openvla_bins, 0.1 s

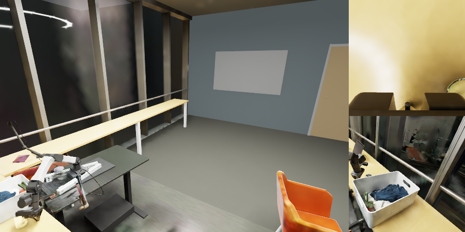R -958 727 1278, 3 100 -2, -99 3 -11, 7. Camera 1090, 0 -95 -30

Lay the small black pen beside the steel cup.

128 128 128 128 128 128 0
